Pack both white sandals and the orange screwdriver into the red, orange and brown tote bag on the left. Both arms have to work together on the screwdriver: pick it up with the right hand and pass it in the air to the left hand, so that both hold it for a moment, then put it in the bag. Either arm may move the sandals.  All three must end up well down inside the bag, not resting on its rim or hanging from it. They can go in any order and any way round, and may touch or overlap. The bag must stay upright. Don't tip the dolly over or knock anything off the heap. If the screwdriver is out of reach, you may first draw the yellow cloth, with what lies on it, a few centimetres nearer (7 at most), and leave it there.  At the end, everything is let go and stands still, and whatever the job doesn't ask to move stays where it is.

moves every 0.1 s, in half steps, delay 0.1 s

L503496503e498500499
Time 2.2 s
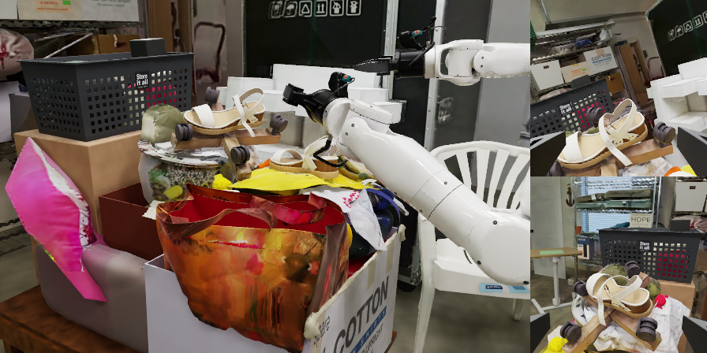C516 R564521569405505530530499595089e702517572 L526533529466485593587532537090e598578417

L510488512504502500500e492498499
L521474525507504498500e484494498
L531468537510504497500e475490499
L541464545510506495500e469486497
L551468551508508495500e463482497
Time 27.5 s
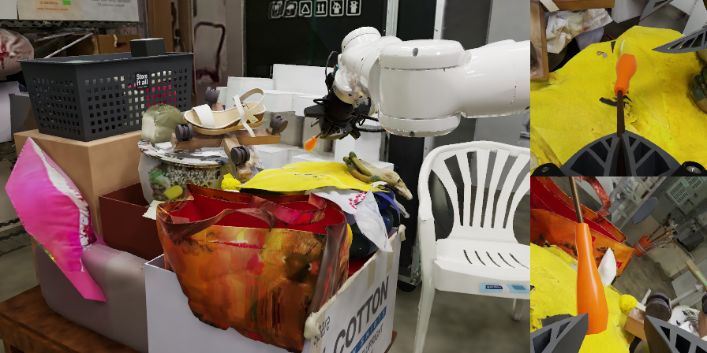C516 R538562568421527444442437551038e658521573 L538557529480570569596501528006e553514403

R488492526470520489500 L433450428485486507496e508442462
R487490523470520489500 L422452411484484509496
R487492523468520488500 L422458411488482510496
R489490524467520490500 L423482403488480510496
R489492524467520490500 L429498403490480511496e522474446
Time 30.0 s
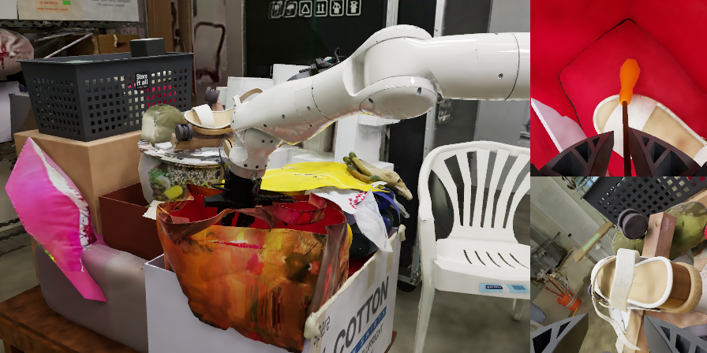C516 R517539595403524503519571567038e656522572 L484607492477595519591513540022e553512427

R494496511487508495500 L505480493501498503500e498472482
R499500504 L509460486504496506500e496456460
R501506503 L515422478507496509500
R501508503 L521398472510494512500
R501508503 L526386465516496514500
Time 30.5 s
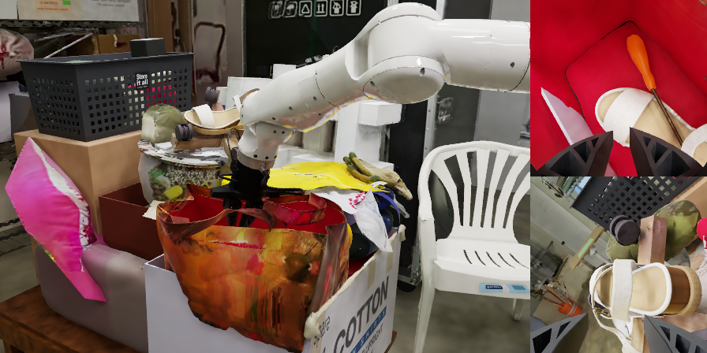C516 R516538596403525505523575563038e655522571 L489596488472593522589517543022e553505415

R501508503 L528386459518498515500
R502506501 L528392447520500516500
R500506500 L531394445522502517500e549470373
R500504500 L525402432522504517500e561484375
L521406425520508516500
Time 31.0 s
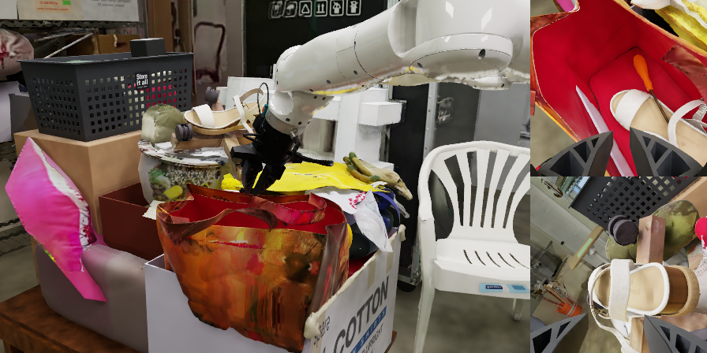C516 R517538597404526505523575562038e655522571 L498572475461584537587521544022e562499385

L514418411517512511505
L511430402517514506505
L501448394516516504509
L496460390515518501506
L491468386513518500509
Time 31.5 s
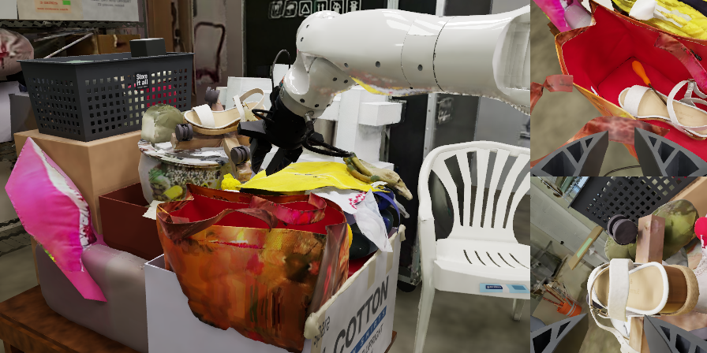C516 R517538597404526505523575562038e654522571 L502558451466578553593520530032e579508362

L489470385511518500506
L488476410509514499506
L488482434506508500500
L493488467
L494494487
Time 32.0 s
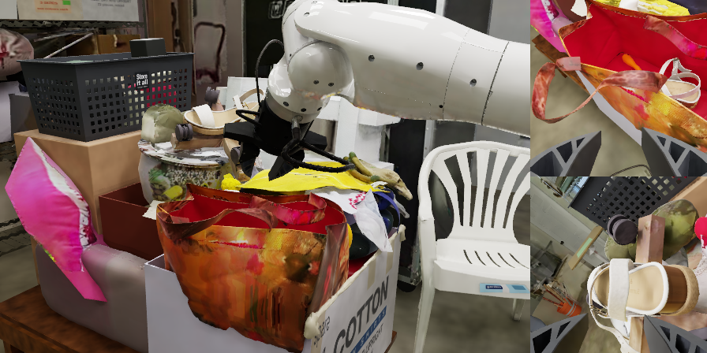C516 R517538597404526505523575562038e654522571 L501553432474574561596517520040e587517356

L496496499
L496496499
L496496499
L498496499
hold
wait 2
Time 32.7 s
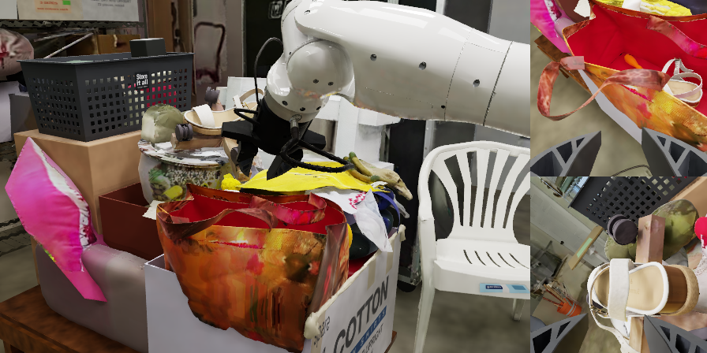C516 R517538597404526505523575562038e652522570 L500553432474574562596518520040e587517356

hold
R480506501
R461510503
R440514501500500500495
R430512504502500501495
R454508502
R469504503
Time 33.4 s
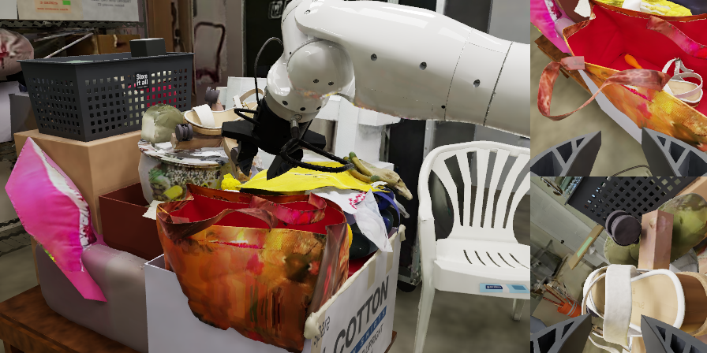C516 R504542596404526504523575562034e639522563 L500553432474574562596518520040e587517356

R471504509
R476502502
R487500501
R496496505500500500466
R499496504500500500466
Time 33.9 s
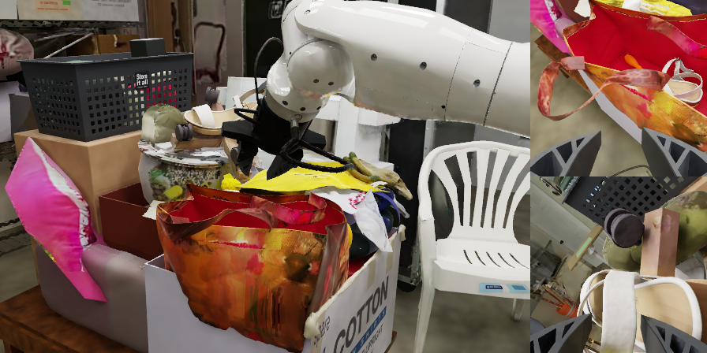C516 R500543597404526504523575562020e631521558 L500553432474574562596518520040e587517356

R499494502502502501480
R499494502502500501482
R500496504499500502483
R500496504500500500483
R499496502
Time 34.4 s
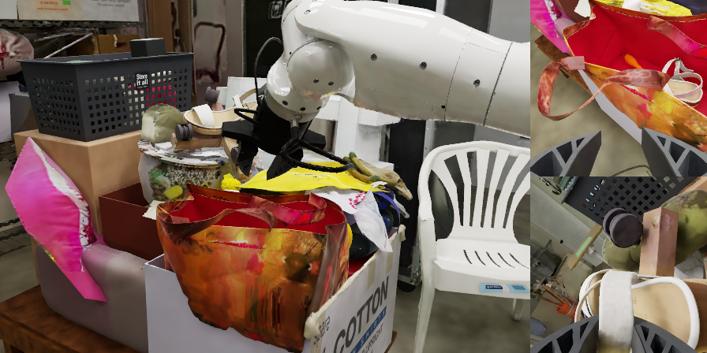C516 R500543597404526504523575562018e631520557 L500553432474574562596518520040e587517356

R499496502
R502482501493502502490
R505468498487504501490
R509456493480508501490
R511452487476512502490
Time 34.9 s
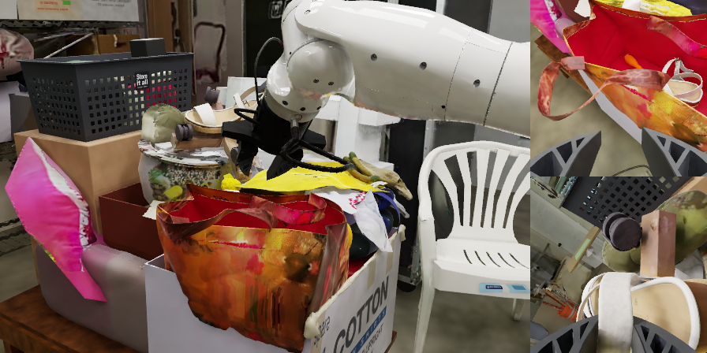C516 R501539597404528506527579555018e634520559 L500553432474574562596518520040e587517356

R512456479474514501490
R513464477475514499490
R513466477475514499490
R512466479473514498490
R512466479473514498490
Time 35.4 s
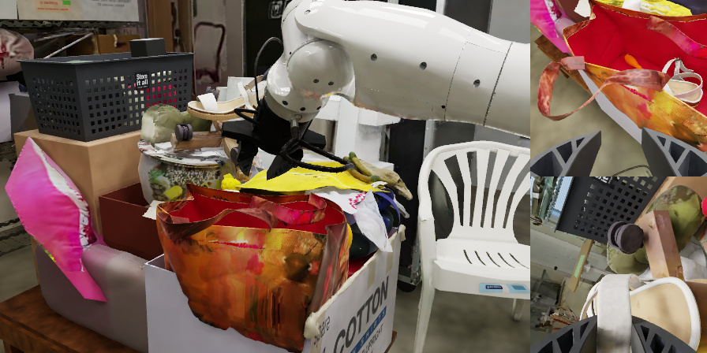C516 R504531593406533513535588531017e640521564 L500553432474574562596518520040e587517356

R512464479475516499490
R511470483479512499490
R507476486485508501490
R504484495491504501490
R501490496
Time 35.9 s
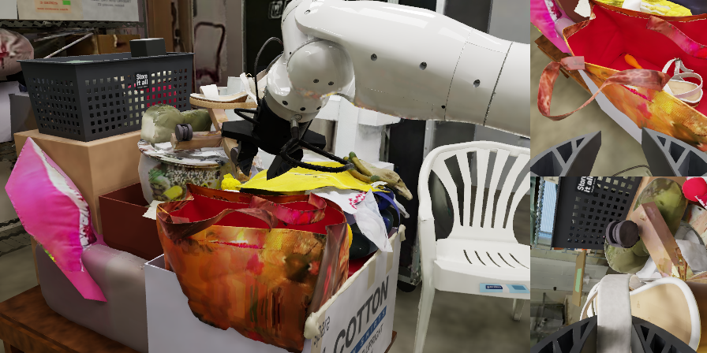C516 R506526589409537517539591512017e641520565 L500553432474574562596518520040e587517356

R500496500
R499494502
R499494502
R499494502
R498494499
R498494499
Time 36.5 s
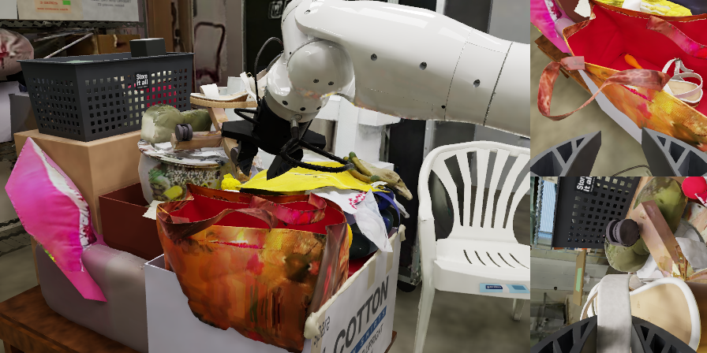C516 R506526589409537517539591512017e641520565 L500553432474574562596518520040e587517356

hold
hold
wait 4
R501502481499502497490
R501504462498504495490
R503508422495506490490
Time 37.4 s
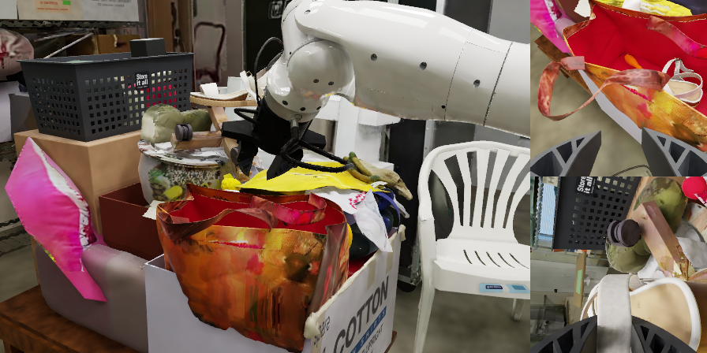C516 R506525586409538518540591510017e640520564 L500553432474574562596518520040e587517356

R504514397493510485490
R500512374492508482490
R500510374492508482490
R501510377493508485490
R503514377494508483490
